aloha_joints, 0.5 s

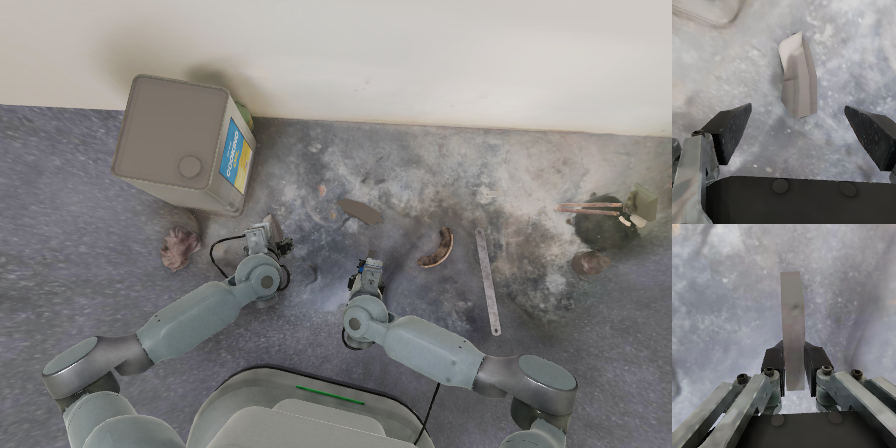R joints -30 66 -64 88 99 -1 63, 332 -30 32, 35 0 -94, 0 -100 -1, 17. L joints 60 -50 15 -98 -92 15 -63, 355 241 69, 31 14 -94, 40 -92 0, 82. Camera 280 39 1268, 13 3 -99, 22 -97 0
[1.051, -0.874, 0.263, -1.719, -1.604, 0.261, -1.105, 0.81, -0.530, 1.144, -1.115, 1.540, 1.733, -0.024, 1.099, 0.17]

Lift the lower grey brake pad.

[1.029, -0.906, 0.279, -1.617, -1.576, 0.262, -1.035, 0.81, -0.531, 1.144, -1.117, 1.539, 1.729, -0.019, 1.099, 0.35]
